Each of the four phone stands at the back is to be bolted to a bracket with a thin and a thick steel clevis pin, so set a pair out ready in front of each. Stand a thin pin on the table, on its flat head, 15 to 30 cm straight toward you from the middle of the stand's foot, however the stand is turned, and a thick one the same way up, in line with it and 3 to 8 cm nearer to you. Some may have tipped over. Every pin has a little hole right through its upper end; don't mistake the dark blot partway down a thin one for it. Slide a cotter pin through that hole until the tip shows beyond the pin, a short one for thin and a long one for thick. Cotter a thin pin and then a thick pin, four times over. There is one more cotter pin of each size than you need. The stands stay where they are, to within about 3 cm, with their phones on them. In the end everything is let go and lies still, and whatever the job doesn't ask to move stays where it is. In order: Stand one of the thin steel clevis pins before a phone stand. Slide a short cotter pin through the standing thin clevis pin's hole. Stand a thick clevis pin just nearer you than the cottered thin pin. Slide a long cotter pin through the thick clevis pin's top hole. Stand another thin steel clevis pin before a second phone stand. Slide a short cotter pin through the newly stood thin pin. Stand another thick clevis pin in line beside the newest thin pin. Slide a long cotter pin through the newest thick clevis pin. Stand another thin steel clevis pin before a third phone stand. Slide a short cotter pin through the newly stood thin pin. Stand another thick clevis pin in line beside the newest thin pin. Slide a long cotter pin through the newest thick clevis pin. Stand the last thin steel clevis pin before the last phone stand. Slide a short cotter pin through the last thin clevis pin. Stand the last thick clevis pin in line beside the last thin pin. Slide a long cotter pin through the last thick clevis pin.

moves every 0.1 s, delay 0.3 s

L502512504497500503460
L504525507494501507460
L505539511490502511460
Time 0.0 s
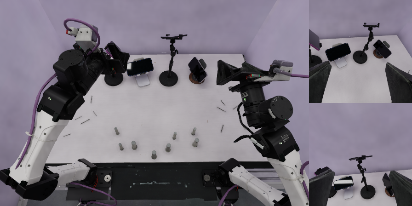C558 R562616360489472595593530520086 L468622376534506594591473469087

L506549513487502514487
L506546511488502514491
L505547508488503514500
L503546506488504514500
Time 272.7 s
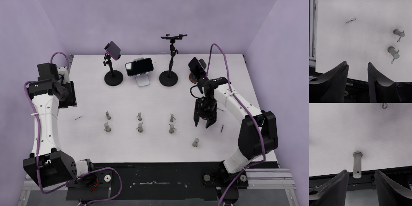C558 R556718351500600499597500475040 L410688365490587549598500521030

R496504477499510499500
R497503478499509499500
R498502481500508499500
R500502482499507499500
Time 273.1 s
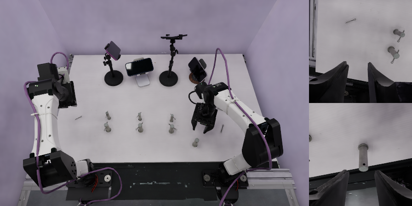C558 R553718347499600500594500465040 L410688365490587549598500521030

R501503483499506499500
R501503483499505499500
R501504482499505499500
R502503485499504499500
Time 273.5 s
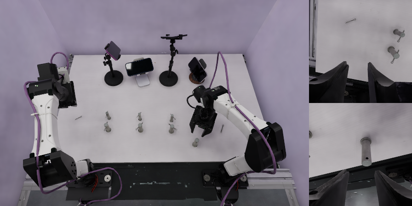C558 R551718344499600500592501460040 L410688365490587549598500521030

R504504488499503499500
R505503491
R505504491
R505504491
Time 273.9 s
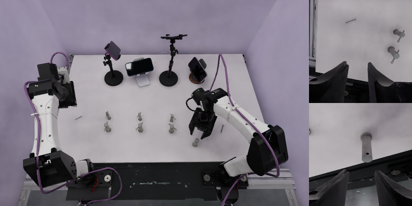C558 R550718341499600500590501457040 L410688365490587549598500521030

R505504491
R504503493
R502501497
hold
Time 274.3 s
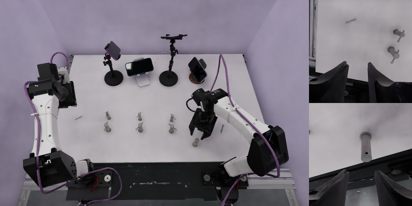C558 R550718340500600500590500456040 L410688365490587549598500521030

hold
hold
R501511500
R501518501
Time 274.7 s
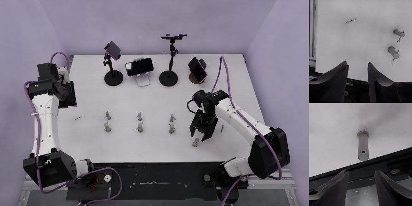C558 R551718339500600500589500455040 L410688365490587549598500521030

R501523502
R498520507502499500500
R497514510503499501500
R497513510503499501500
R497513509
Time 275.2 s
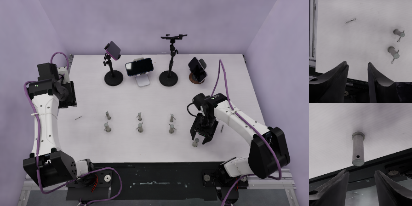C558 R552723337501600497589498455040 L410688365490587549598500521030

R498514508
R498514508
R499513508
R499513507
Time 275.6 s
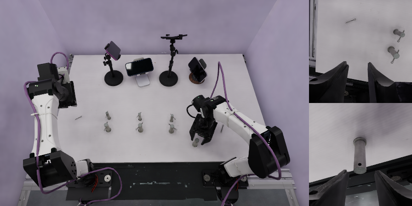C558 R552726338500600499589499455040 L410688365490587549598500521030

R499510507
R499508507
R499506507
R499505506
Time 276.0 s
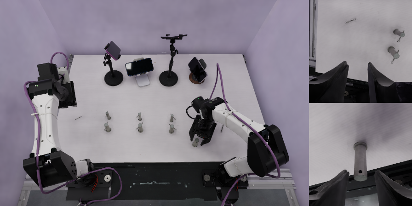C558 R552729338500600499589499455040 L410688365490587549598500521030

R500505505
R500504505
R500504504
R501502503
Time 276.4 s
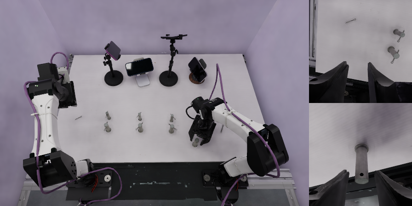C558 R551730338500600499589500455040 L410688365490587549598500521030

R501501503
R501500501
R501500500
hold
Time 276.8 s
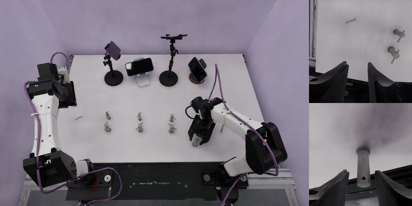C558 R551731339500600499589500455040 L410688365490587549598500521030

hold
R501500500500499499460
R501500500500499499460
R501500500500500499473
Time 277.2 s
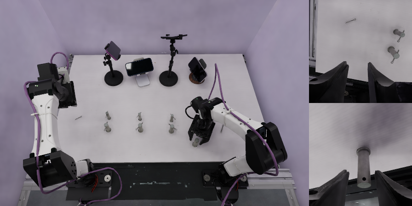C558 R551731339500600500590500456040 L410688365490587549598500521030

R500499500500500500481
R500499500500500500481
R500499500500500500481
R503492506500497500490
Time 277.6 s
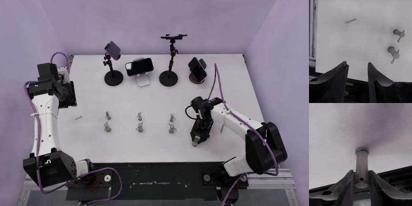C558 R551731339500600500590500457019 L410688365490587549598500521030

R507485511500493500490
R512484522500485500490
R514484532501478500490
R515487535501473501490
R515490534501470501490
R515491532501469501490
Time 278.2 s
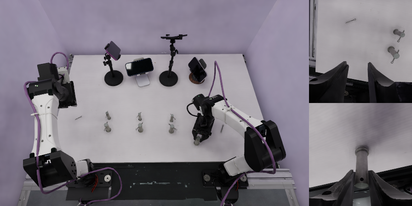C558 R554729343501600499593498462019 L410688365490587549598500521030

R514492532502469502490
R510492524502476502490
R508493522502479502490
R507493520502482502490
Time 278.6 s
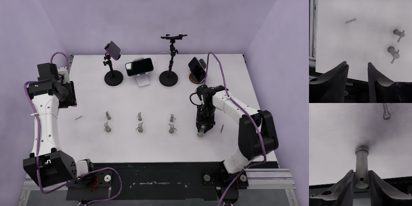C558 R559729353501600498599498485019 L410688365490587549598500521030

R506493522502483502490
R505493521502485502490
R503493517502488502490
R501495513502492502490
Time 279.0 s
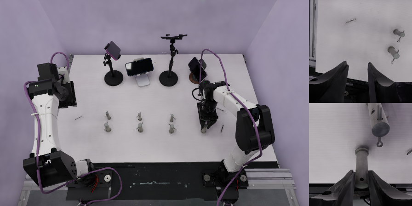C558 R563729358502600498600499504019 L410688365490587549598500521030

R499497511502494502490
R498499510503495502490
R498501512503496502490
R498501513504497502490
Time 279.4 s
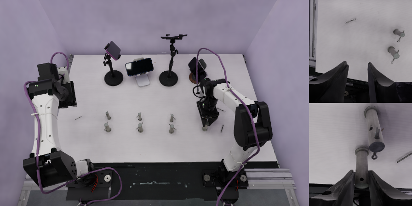C558 R565730361502600497599499514019 L410688365490587549598500521030

R497500511503498502490
R497500510503498502490
R496500510503499502490
R496500510503499502490
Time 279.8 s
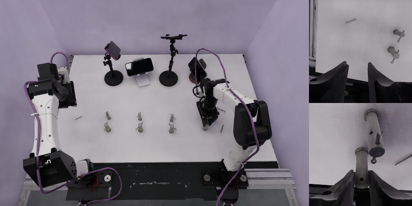C558 R565731361502600497598499518019 L410688365490587549598500521030

R496500510503499502490
R496500510503499502490
R496500510503499502490
R496500510503500502490
R496500509503500502490
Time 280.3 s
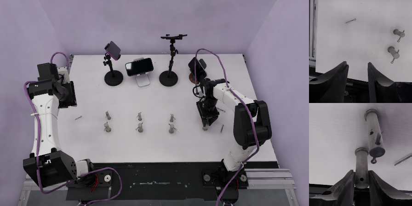C558 R566731361502600497598499519019 L410688365490587549598500521030

R496500508503500502490
R497500506503500502490
R498500504
R498500503
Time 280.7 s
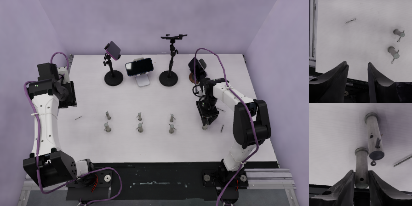C558 R565731363501600497598499520019 L410688365490587549598500521030

R499500502
hold
hold
hold
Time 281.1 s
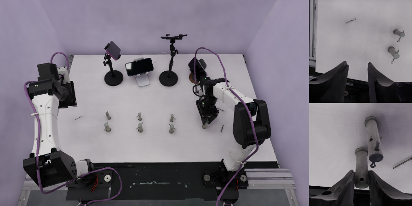C558 R565731364501600499598500520019 L410688365490587549598500521030

hold
R499501499500500500525
R499500499500500500525
R500500499500500500523
R503499490496501499500
R504499486494501498500
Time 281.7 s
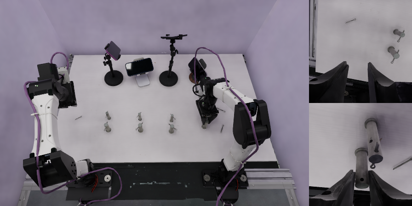C558 R565731365500600501598500520030 L410688365490587549598500521030

R503499485494500498500
R503499486494500498500
R503488488495501499500
R503477491497501499500
